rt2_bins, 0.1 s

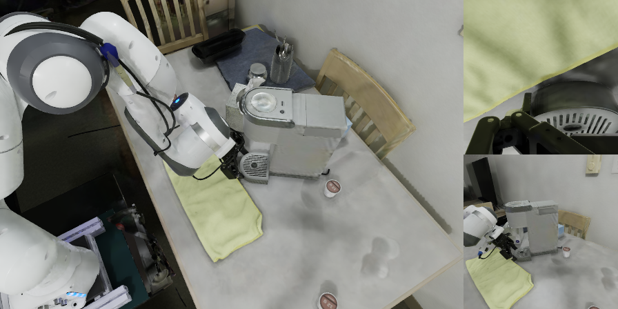R 575 54 15, 40 -35 -85, 67 75 1, 89. Camera 291 -336 888, 27 44 -86, 86 -51 0

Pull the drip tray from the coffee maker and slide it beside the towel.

0 126 123 128 129 130 131 0
